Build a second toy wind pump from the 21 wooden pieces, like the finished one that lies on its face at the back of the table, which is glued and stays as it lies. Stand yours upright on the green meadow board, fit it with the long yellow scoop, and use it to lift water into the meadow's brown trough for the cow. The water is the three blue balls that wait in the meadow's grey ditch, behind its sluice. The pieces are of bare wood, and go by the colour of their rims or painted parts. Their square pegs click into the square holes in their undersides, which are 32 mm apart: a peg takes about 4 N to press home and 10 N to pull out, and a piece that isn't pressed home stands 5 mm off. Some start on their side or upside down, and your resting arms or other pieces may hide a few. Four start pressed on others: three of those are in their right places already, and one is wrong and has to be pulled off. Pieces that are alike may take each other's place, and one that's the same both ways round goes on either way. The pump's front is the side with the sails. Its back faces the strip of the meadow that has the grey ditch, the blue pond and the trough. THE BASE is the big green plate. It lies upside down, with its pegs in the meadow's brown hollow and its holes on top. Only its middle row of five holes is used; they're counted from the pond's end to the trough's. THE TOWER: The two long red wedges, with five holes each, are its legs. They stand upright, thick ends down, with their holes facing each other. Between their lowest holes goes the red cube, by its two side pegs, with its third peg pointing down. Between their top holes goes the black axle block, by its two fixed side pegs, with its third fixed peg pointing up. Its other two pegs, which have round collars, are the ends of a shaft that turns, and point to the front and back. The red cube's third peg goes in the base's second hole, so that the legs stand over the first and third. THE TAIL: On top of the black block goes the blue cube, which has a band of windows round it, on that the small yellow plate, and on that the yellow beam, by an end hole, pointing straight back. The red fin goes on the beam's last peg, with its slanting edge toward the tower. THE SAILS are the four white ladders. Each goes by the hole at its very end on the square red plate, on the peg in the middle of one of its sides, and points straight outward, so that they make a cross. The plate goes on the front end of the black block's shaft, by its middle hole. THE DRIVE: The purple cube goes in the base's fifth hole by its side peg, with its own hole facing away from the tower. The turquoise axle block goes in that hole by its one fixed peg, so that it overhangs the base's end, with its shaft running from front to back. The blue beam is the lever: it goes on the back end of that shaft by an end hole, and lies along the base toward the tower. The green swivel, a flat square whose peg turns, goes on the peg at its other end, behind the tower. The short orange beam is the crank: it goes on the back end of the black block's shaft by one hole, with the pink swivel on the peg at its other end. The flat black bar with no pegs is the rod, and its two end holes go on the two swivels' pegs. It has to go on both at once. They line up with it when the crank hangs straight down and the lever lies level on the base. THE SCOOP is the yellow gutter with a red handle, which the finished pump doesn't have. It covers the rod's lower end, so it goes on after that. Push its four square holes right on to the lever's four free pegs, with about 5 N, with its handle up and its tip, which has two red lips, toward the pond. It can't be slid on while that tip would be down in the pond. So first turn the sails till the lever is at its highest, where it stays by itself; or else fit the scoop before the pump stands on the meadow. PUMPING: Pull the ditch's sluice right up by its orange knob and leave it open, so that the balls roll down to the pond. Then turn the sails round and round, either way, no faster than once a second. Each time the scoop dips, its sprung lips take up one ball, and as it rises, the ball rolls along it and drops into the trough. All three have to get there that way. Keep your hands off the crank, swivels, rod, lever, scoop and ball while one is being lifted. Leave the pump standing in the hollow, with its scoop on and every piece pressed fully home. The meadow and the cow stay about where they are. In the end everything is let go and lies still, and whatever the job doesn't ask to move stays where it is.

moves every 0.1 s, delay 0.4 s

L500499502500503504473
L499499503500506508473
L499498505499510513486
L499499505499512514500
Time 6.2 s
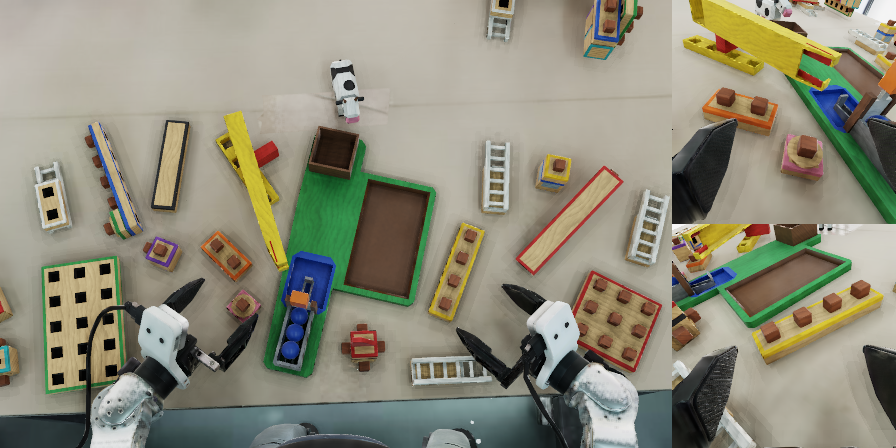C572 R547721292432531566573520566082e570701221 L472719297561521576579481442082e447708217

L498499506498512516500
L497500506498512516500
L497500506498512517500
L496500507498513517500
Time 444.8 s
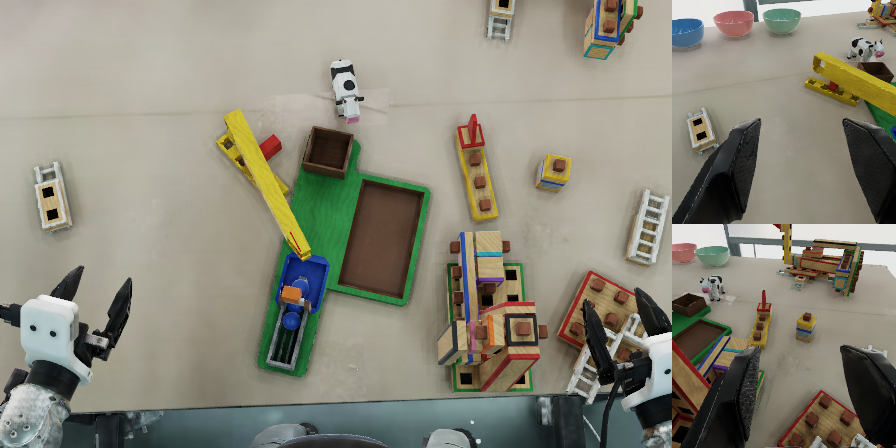C572 R574690290479519596598501521052e583647230 L442694299527527592596499472052e432691213

L509452501501499497500
L504444502502496495500
L488448503504491490500
L473456506505486486500
L463468507506483484500
L461476508507483485500
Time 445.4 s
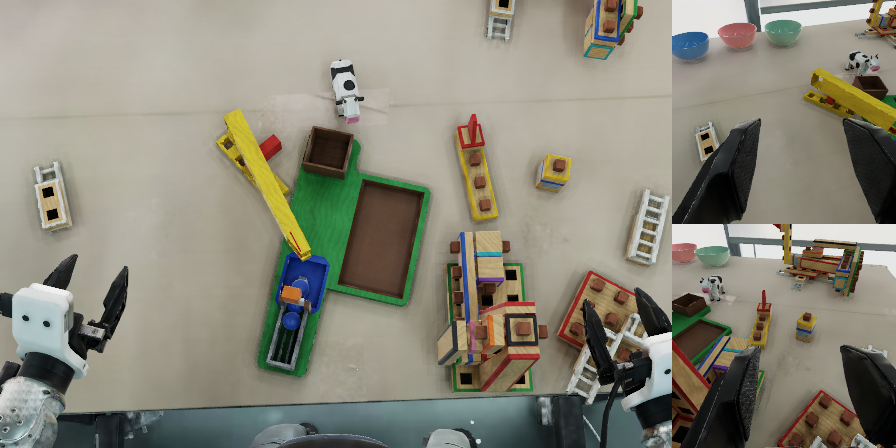C572 R574690290479519596598501521052e583647230 L443685299526527593596501473052e429687216

L471486506506488489500
L471491506505488489500
L466494508504486487500
L461496510505484484500
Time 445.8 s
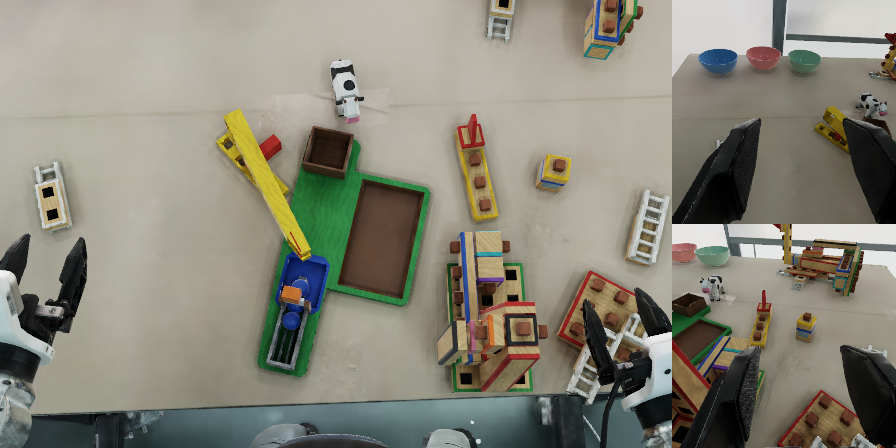C572 R574690290479519596598501521052e583647230 L435668302513519597599489489052e425681221

L460499510504484483500
L462504510503485482500
L464508511501485481500e502510519
L469513512500486480500e503513522
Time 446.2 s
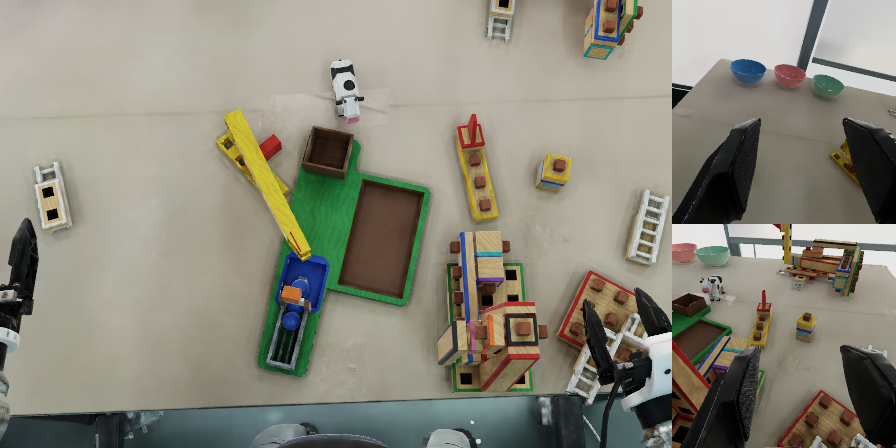C572 R574690290479519596598501521052e583647230 L424665304498512599597476505052e426681222

L472521513497487480500
L479530515494489480500
L484530517494491479500
L492532519493493479500e508511528
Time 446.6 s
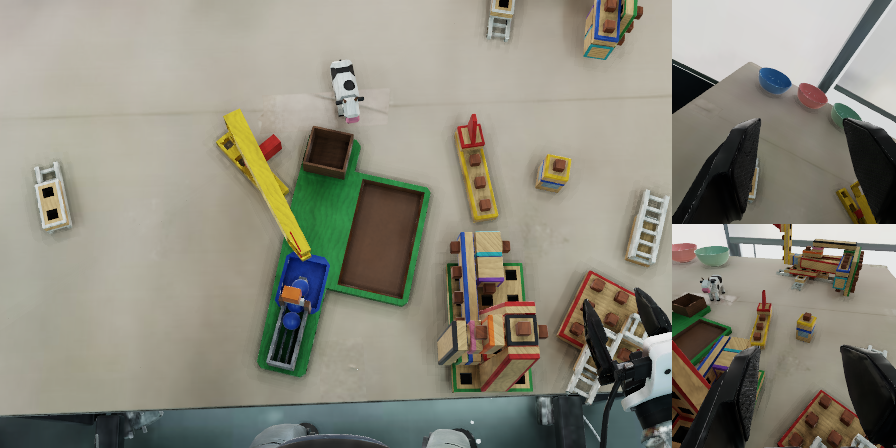C572 R574690290479519596598501521052e583647230 L410665308480509598587456522052e426684227

L497535521492494479500e510512532
L507537523489497481500
L511538522487498484500
L512527518491499488500
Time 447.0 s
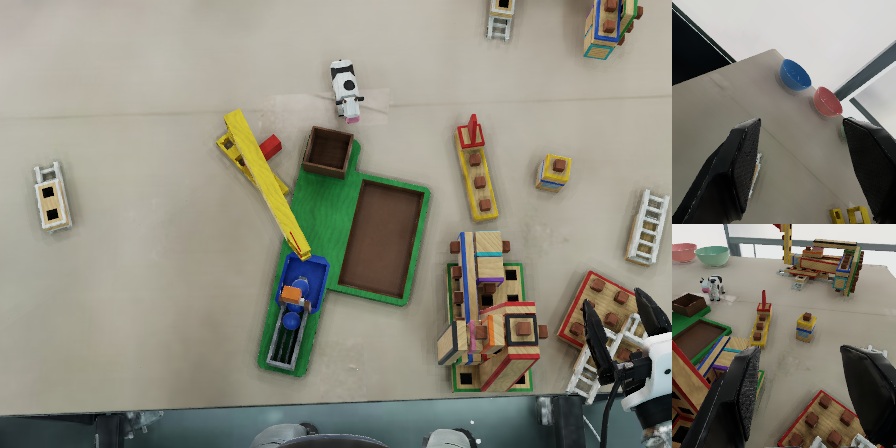C572 R574690290479519596598501521052e583647230 L402674313470520593570438536052e427686234

L519523518492502489500e513506525
L525521519491504489500e516506529
L526521519490504490500
L526520517489504493500
